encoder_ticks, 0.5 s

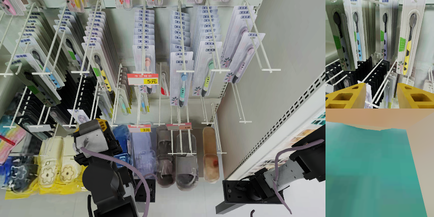R joints -65 91 94 -60 -47 -47, 270 -508 789, 83 -1 -56, -3 -100 -2, 94. L joints 23 4 55 -53 -1 -1, 94 275 847, 91 41 -3, 41 -91 1, 30. Camera -151 80 1371, 49 2 -87, 1 -100 -2
1314,3080,3117,1363,1508,1509,94,2305,2091,2670,1449,2034,2040,30

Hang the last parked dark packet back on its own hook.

1314,3080,3117,1363,1508,1509,94,2708,2104,2569,1570,2272,2056,31
